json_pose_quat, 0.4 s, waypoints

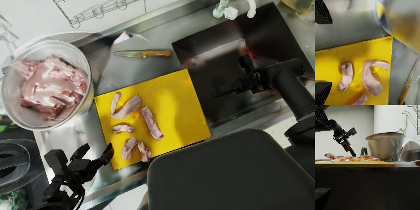R 222 -254 21, 14 99 1, 0 1 -100, 102. L 210 256 49, 48 -47 -74, -33 -88 35, 102. Camera 159 34 780, 14 -6 -99, -39 -92 0
{"right": {"position": [0.222, -0.254, 0.021], "rotation": [0.707, -0.703, 0.050, -0.049], "gripper": 0.102}, "left": {"position": [0.210, 0.256, 0.049], "rotation": [0.219, 0.927, -0.108, 0.285], "gripper": 0.102}}

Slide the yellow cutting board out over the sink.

{"right": {"position": [0.225, -0.244, 0.015], "rotation": [0.705, -0.708, 0.039, -0.038], "gripper": 0.033}, "left": {"position": [0.211, 0.246, 0.034], "rotation": [0.219, 0.927, -0.109, 0.284], "gripper": 0.044}}
